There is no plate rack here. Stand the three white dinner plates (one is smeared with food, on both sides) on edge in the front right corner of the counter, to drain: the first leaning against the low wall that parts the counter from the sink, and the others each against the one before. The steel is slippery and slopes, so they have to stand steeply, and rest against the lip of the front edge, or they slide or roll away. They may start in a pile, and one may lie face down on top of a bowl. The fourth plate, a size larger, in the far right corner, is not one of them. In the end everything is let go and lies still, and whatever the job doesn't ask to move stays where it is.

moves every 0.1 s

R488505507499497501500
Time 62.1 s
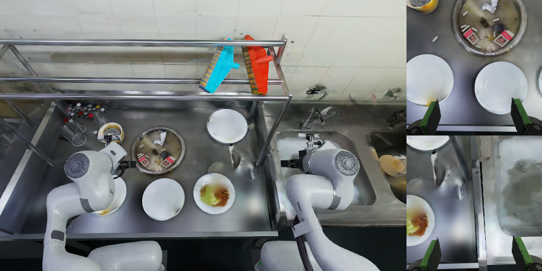C554 R599713368498588547600502501088e588668219 L417714364499589546600498506088e440668217

R477510513499494502500
R465515520499492503500
R457517525499490504500
R454518526498489504494
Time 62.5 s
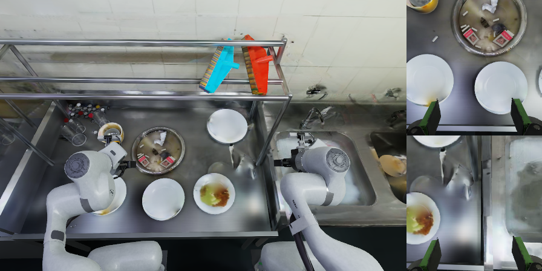C554 R591717371494589545600503508088e592665222 L417714364499589546600498506088e440668217

R454518526498489505494
R454517525498489505493
R455516524498489505500
R455515523497489505500
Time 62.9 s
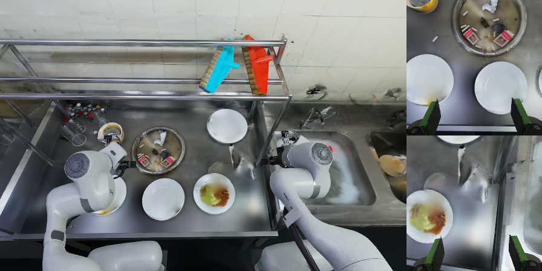C554 R579724377486590542598507518081e597658231 L417714364499589546600498506088e440668217

R455514523497489505500
R455513523497489505495
R454513523497488506495
R454514522497488506494
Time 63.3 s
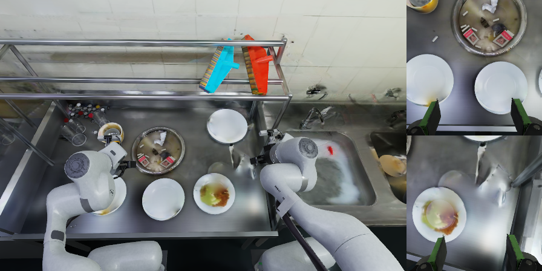C554 R568729380480590538596511526076e599653240 L417714364499589546600498506088e440668217

R455515521496488506500
R455516519496488506500
R455517517496488506500
R455518515495487506494
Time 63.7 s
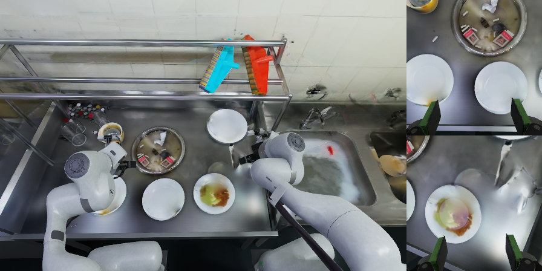C554 R553736383471591530591517538074e601647253 L417714364499589546600498506088e440668217

R455519512495487507494
R455519512495486507492
R456520513495486506500
R456521514495486506495
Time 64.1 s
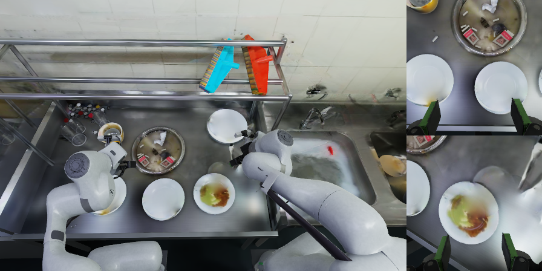C554 R541743384462591519584525549066e600644266 L417714364499589546600498506088e440668217

R457522516494486506500
R457525517494486506495
R459526518493485506500
R460528517491484505494
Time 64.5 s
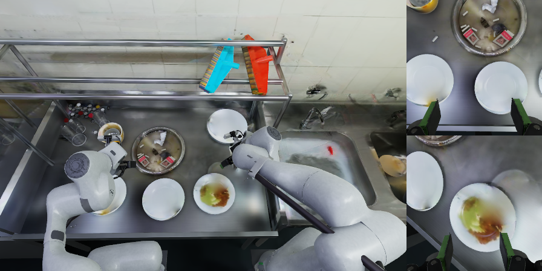C554 R530751386455589508575532558061e594642280 L417714364499589546600498506088e440668217

R461529516490483505500
R462531517490482505493
R464533518489481505500
R468536518488480505492
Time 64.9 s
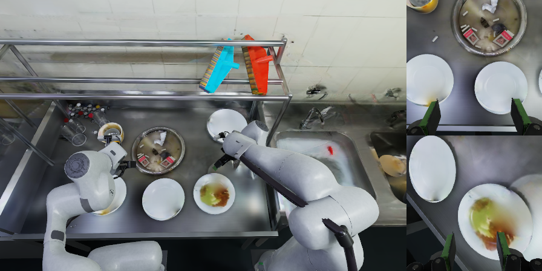C554 R520760387452587489562542567054e582644296 L417714364499589546600498506088e440668217

R471539519488479505495
R477541521487478505492
R482542523486478505500
R489543525486478505492
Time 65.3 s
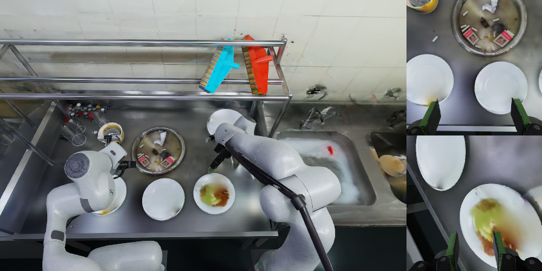C554 R515771389454584470547551572046e570650311 L417714364499589546600498506088e440668217

R494543527485478505495
R500542527485479504492
R504542528485479503500
R511541529486479502493
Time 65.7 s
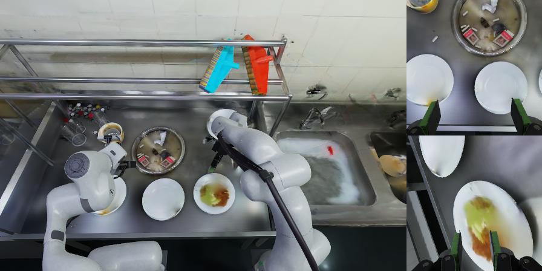C554 R515785394461575447529565570038e560668332 L417714364499589546600498506088e440668217

R516539529487478500500
R512527523491484500500
R512523523492486500500
R512518520493487500500
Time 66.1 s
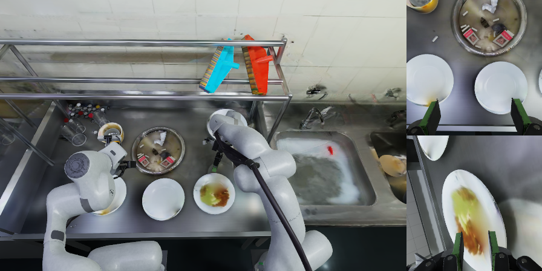C554 R519795399469569435520572567034e558684345 L417714364499589546600498506088e440668217

R514515519493487499500
R511510516495490500500
R510510516496491500493
R510509514497492500493
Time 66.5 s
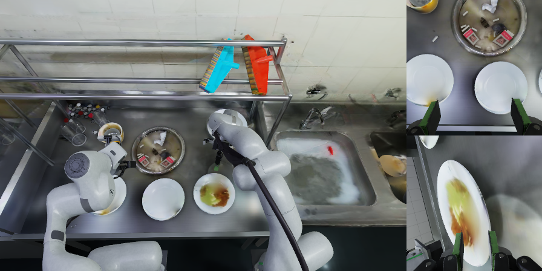C554 R522799403477565428514576564030e559697351 L417714364499589546600498506088e440668217

R509507512497492500494
R509506511497493500500
R508506510497494500500
R508506510497494500500
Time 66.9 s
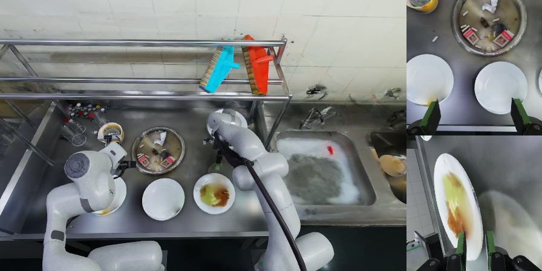C554 R524802405481563425511578562027e560705354 L417714364499589546600498506088e440668217

R508506510498494500500
R508505509498495500500
R506503508499496500500
R505501506499497500500
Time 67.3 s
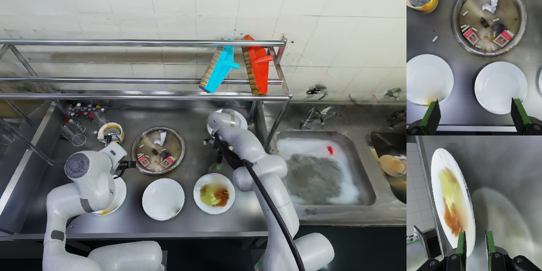C554 R525804407483562423509579561027e561713356 L417714364499589546600498506088e440668217

R504498504
R503497503
R503496502
R503496502
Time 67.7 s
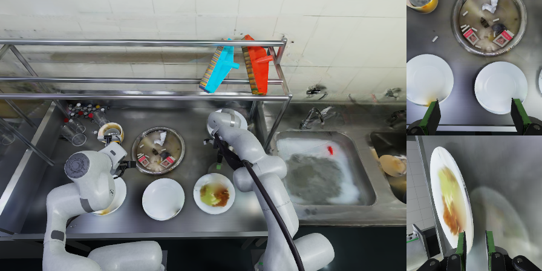C554 R525804407484562423508579561027e562715356 L417714364499589546600498506088e440668217

R502497502
R501499502
R501500501
hold
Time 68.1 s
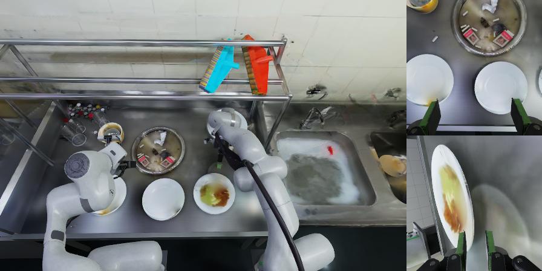C554 R526803408484561423507579561027e563716357 L417714364499589546600498506088e440668217

hold
hold
hold
hold
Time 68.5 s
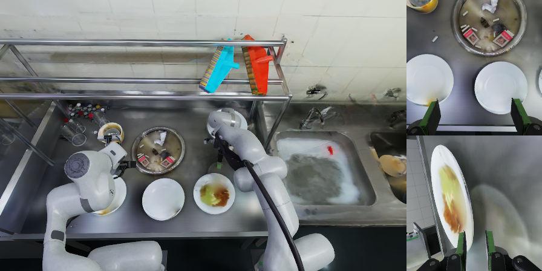C554 R526804408484561423508579561027e563716357 L417714364499589546600498506088e440668217

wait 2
R498503494
R497508489
R495512481
R494515476
R495512475
